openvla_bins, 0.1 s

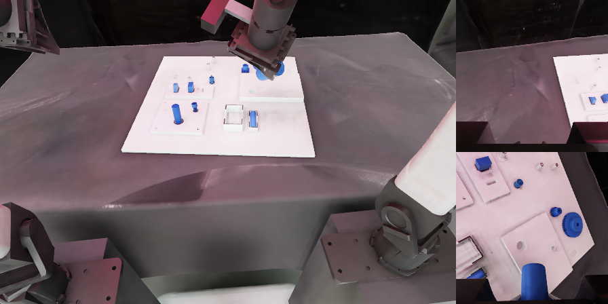R 96 -167 548, -6 15 99, 46 -87 16, 29. L -326 -184 482, 15 -19 97, 99 9 -13, 26. Camera 393, -3 -68 -73

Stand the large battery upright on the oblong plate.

129 125 130 122 129 114 0 128 128 128 128 128 128 91
